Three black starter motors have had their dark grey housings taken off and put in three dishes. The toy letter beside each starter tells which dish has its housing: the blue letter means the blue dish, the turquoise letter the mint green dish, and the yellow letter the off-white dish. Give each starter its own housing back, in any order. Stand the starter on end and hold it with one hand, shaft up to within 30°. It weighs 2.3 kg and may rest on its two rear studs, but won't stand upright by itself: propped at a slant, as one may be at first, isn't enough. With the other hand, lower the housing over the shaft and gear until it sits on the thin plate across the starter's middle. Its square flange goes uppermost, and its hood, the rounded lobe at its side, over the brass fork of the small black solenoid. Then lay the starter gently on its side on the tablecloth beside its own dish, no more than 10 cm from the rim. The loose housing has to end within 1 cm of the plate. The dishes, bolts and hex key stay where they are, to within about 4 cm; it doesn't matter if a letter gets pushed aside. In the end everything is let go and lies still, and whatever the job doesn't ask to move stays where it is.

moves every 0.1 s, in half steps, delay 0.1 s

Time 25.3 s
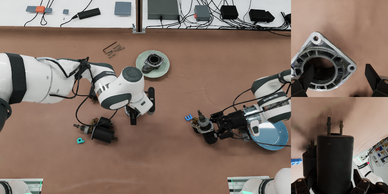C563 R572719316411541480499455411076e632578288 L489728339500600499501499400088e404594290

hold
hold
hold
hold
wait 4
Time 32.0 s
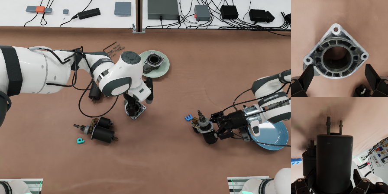C563 R572718316411541480499455410076e632578287 L486723346498600491503491400088e403595294

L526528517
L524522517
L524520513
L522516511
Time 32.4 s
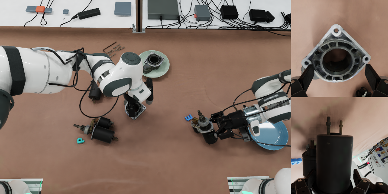C563 R572718316411541480499455410076e632578287 L487725346499600490503490401088e403596294

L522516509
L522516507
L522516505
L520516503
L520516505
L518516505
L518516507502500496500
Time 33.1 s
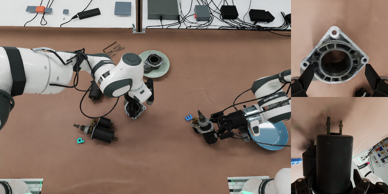C563 R572718316411541480499455410076e632578287 L487725345499600490502490400088e403596294

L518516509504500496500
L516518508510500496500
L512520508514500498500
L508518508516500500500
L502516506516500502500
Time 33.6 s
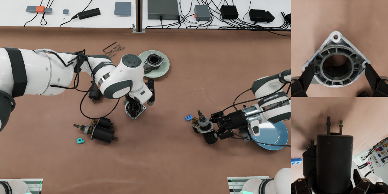C563 R572718316411541480499455410076e632578287 L489726346501600494501494400088e404596294

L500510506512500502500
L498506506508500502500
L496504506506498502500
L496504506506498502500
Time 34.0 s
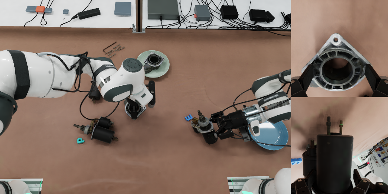C563 R572718316411541480499455410076e632578287 L490727346501600497501497400088e405596293

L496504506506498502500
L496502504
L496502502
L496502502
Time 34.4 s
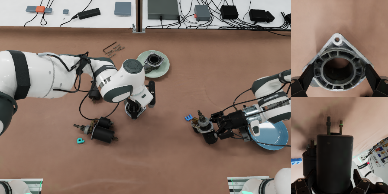C563 R572718316411541480499455410076e632578287 L490727346500600499501499400088e405596293

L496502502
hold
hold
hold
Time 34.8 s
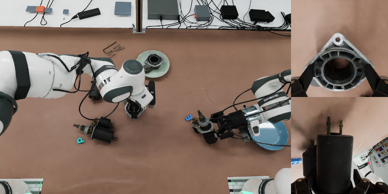C563 R572718316411541480499455410076e632578287 L490728347500600500502499400088e405596293

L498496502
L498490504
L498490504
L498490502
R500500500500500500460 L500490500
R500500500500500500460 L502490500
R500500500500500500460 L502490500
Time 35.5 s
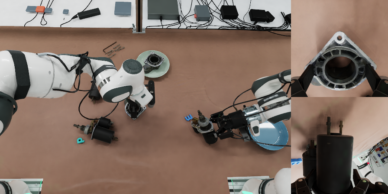C563 R572718316411541480499455411068e632578287 L489728347500600500502500400088e405596293

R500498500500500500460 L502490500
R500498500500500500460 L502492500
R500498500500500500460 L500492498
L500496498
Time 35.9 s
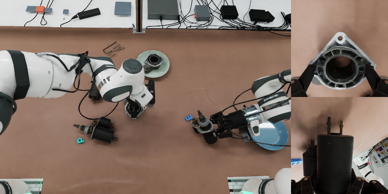C563 R572718316411541480499455411062e632578287 L489727347500600500502500400088e405596293

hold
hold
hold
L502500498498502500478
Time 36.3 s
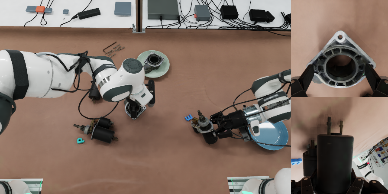C563 R572718316411541480499455411062e632578287 L489726347500600500502500400088e405596292

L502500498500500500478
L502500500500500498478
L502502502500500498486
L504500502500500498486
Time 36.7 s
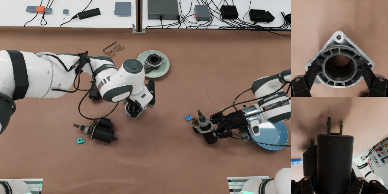C563 R572718316411541480499455411062e632578287 L489726347499600500502500400080e405596292

L504500502500500498486
L504500502
L504500502
L504500502
L504500500
L504500500
L504500500
R500486500 L504488500
R500474500 L502476500
R500440500 L500442502
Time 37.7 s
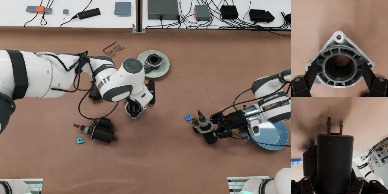C563 R572718316411541480499455411062e632578287 L489726347500600500502500400080e404595292

R500404500 L500410502
R498366500 L496378502
R492328500504502506490 L492358496
R484336498506502510490 L492388494
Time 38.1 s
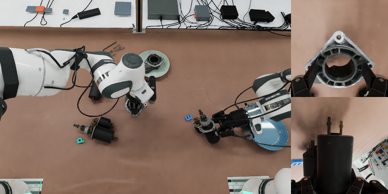C563 R574716317414545478498453412062e631576282 L490716348501600501502501400080e402592290

R478356493506502514490 L494428492
R478364489506502516490 L496444490494502502490
R476364489503500518490 L498444488492500502490
R476368493503500518490 L498444490492500502490
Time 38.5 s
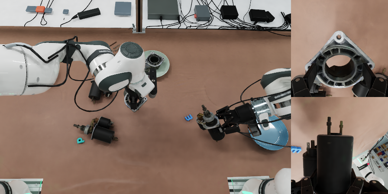C563 R575705317415548479496454411062e628570268 L490704348500600503502503400080e399587286

R476370501505502518490 L500440494494500500490
R478382505505502518490 L500454494
R480396507505502518490 L500468492494500500490
R478406505505502518490 L500480492494500500490
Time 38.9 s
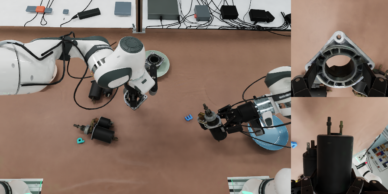C563 R574700315415548478497454411062e626569261 L490699348500600503502503400080e398585284

R478412507505502520490 L500486490492502500490
R478412509505504520490 L500486492492502500490
R478412511505504520490 L500486492494500500490
R478414511505504520490 L500486496
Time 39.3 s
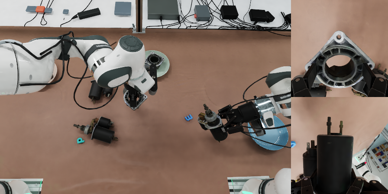C563 R574698315415548478497454411062e626569259 L489698347500600501501501400080e398585284

R480424511505502518490 L502488498
R480438507506502514490 L500492498
R480456503504500512490 L500496498
R484474502502500508490
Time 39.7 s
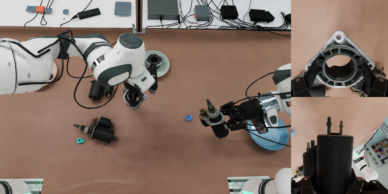C563 R573690316412543479499455411062e625568254 L489696347501600500502500400080e397585284

R490492500
R494504500
R496508502
R498506504
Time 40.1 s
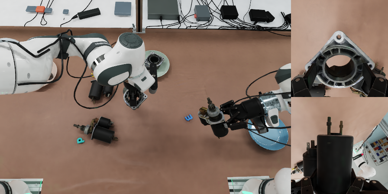C563 R572688316411541480500456410062e624568251 L489696347501600500502500400080e397585284

R498506506
R498506506
R498506506
R498506506
R498506506
R498506506
R498504506
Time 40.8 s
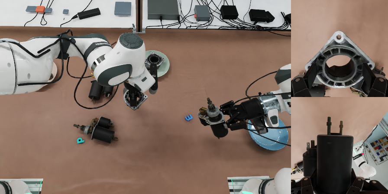C563 R572688316411541480499455411062e625568252 L490696347500600500502500400080e397585283

R498502504
hold
hold
hold
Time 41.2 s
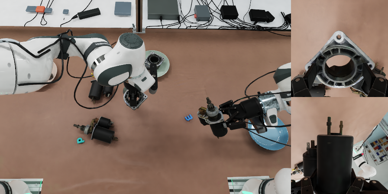C563 R572688316411541480500455411062e625568253 L490696347500600500502500400080e397585283

hold
hold
R492500500 L500492502
R480498501502498502490 L502484502500496502490
R450496504506494508490 L502462504502490502490
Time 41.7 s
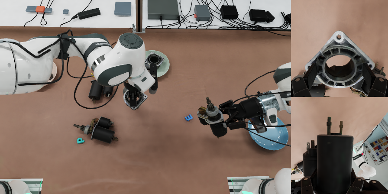C563 R571688317411541480500455410062e625568254 L489696347500600500502500400080e397585283

R424494508508490512490 L504440506502484504490
R388494515509486518490 L506408508504478504490
R363494518509482522490 L508386510506472506490
R347496523511480524490 L510366512506466506490
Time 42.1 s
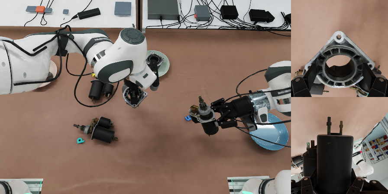C563 R560686318409536478506460408062e624569257 L489689347499600500508501400080e397583282

R339498525511478526490 L512354514508462508490
R339498527511478526490 L513346518508460508490
R339498529511478528490 L513344520508458508490
R341496531513480528490 L513348524508458508490
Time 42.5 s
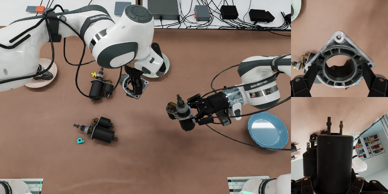C563 R536685320408526470521469407062e621571271 L490668348494600503525504403080e397581278

R339496531513480528490 L513352528508458508490
R337494531513480528490 L509370528510460508490
R335492529513480528490 L509388528510462508490
R333490527511480530490 L501420518510464508490
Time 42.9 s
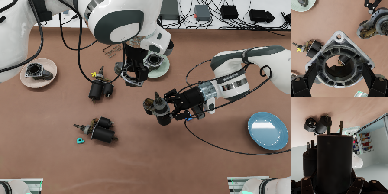C563 R513684324409517462534479408062e616579287 L490644346491600503542507410080e399582276

R333488525511480530490 L492442510510466510490
R343488523511482528490 L476468493512470510490
R355488522511482526490 L463482479512472510490
R379490516509486522490 L449494466512474510490
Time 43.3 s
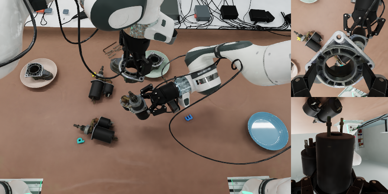C563 R490683328411507455544490411062e608590300 L490635343488599502555508417080e400582275

R402490513507486518490 L435500454512476510490
R432492506508488514490 L433502452512480510490
R452492501506490510490 L439506454510482506490
R474492495504492506490 L455508469510486504490
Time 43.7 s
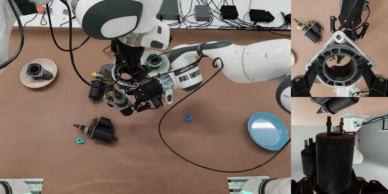C563 R475682331413501451549497413062e602599307 L483634336483599503562513422080e396578270

R486492490502492504490 L469510479508488500490
R494490486502494504490 L480518491506492500490
R496490484502494502490 L490524502504492498490
R497490482502494502490 L494532508504494498490
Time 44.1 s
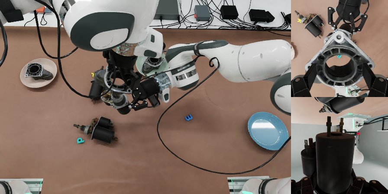C563 R473683333413501451549499413062e600602309 L479634331481598505564516425080e392574265

R497490482502494502490 L496540512504494498490
R496490486 L496544512504494498490
R498492492 L494546512504494496490
R502496502 L494544512504494496490
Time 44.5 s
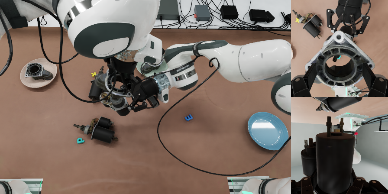C563 R472682330414501448552500414062e601601309 L479640331481598505564516425080e391574265

R504502506 L492542510504494496490
R504500506 L492538510504494498490
R500496502 L492534510504494498490
R498496496 L494520510504494498490
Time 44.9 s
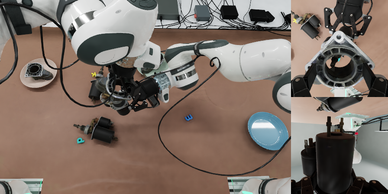C563 R473682331414501449551500414062e602602309 L479646331481598505564516425080e391574264

R498498494 L496510510504494496490
R498498494 L496502510504494496490
L496498510506494496490
L496498510506494498490
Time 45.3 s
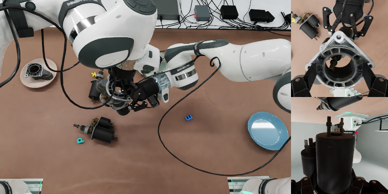C563 R473681331414500449551500414062e602602309 L478648331481598504564516425080e391574264

L496498510504496498490
L496500508
L498500508
hold
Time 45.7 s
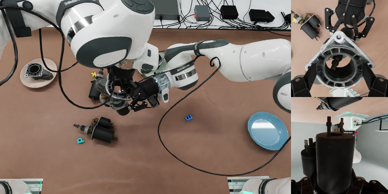C563 R473681331414500449551500414062e602602309 L478648332482598505566516426080e390573264

hold
hold
hold
hold
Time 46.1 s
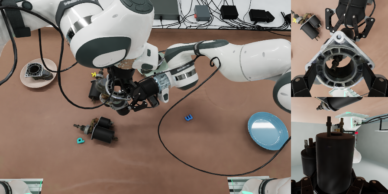C563 R473681331414500449551500414062e602602309 L478648332482598505566516426080e390573264

hold
hold
hold
hold
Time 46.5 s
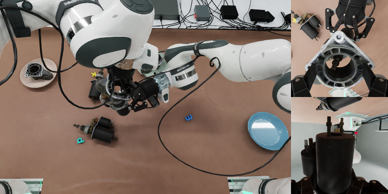C563 R473682330414500448552500414062e602602309 L478648332482598505566516426080e390573264

hold
L500502500502504500490
L500506498502510502490
L500510494504518502490
L498514492504526504490
L496522492504524504490
L496528494502518502490
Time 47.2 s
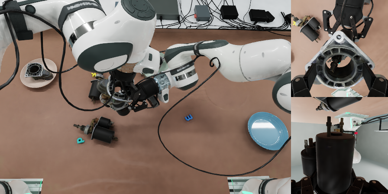C563 R473682330414500448552500414062e602602309 L479650331482598507561517423080e390573263

L496530496502512502490
L494530498502510502490
R498496502 L492530500500508502490
R496492502 L492534500500506502490
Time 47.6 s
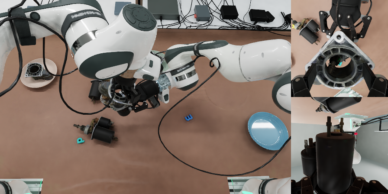C563 R473683330414501448552499414062e602602309 L480653330482598509559518421080e390573263

R494488502 L484530504500506502490
R492484502 L478528505500506504490
R492480502 L472526509500506504490
R492478502 L468526511498506504490
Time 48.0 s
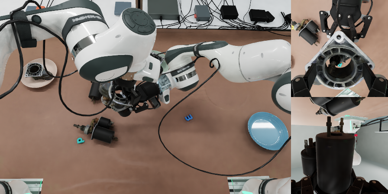C563 R474684330414502449551499414062e601602309 L480654330483598510558518421080e389573263

R492476502 L464528513498506504490
R492474502500498506490 L462528515498504504490
R492474500500498506490 L466534513496504502490
R492474500500498506490 L472540509496504500490
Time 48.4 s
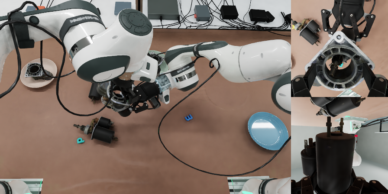C563 R474685330414503449551499414062e601602309 L478655331483598510558518421080e388572262

R492472500500498506490 L482542503492506492490
R492474500500498506490 L490542500488506486490
R492472500500498506490 L488538496486504484490
R490468498500498508490 L488536494486504486490
